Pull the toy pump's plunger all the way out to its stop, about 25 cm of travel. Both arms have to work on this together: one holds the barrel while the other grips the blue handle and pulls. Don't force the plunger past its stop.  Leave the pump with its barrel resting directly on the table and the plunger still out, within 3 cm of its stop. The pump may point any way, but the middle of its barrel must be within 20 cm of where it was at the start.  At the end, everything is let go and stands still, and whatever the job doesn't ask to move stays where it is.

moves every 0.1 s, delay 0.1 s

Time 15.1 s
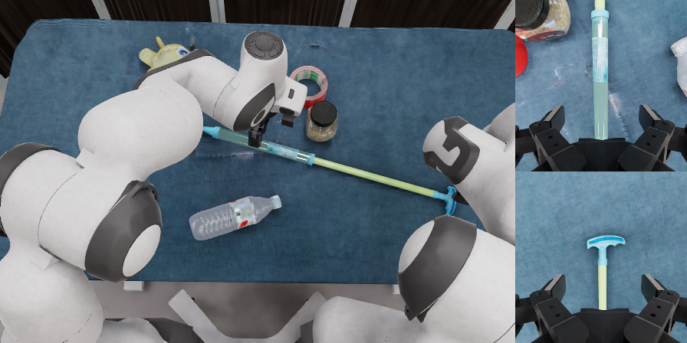C570 R613764341500600499471499404085e561631263 L501765374501600500471500404085e443642290

hold
hold
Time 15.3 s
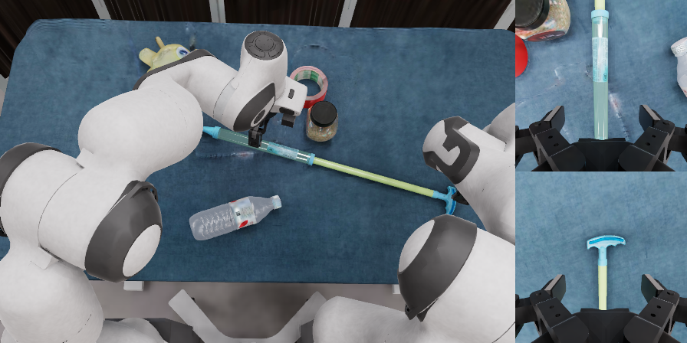C570 R613764341500600499471499404085e561631263 L501765374501600500471500404085e443642290

hold
hold
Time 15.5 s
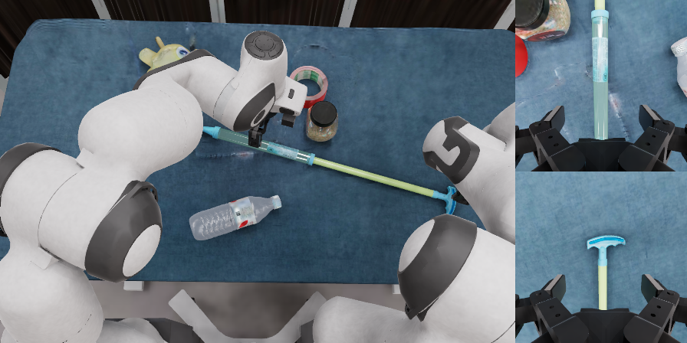C570 R613764341500600499471499404085e561631263 L501765374501600500471500404085e443642290

hold
hold
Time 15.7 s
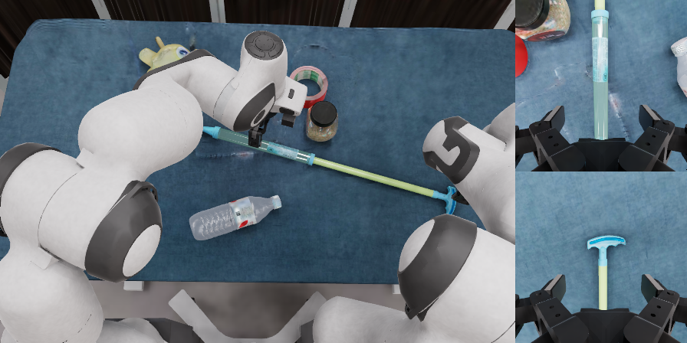C570 R613764341500600500471499404085e561631263 L501765374501600500471500404085e443642290

hold
hold
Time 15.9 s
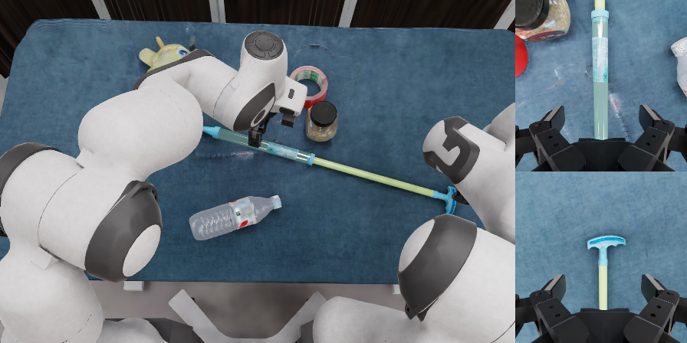C570 R613764341500600500471500404085e561631263 L501765374501600500471500404085e443642290

done
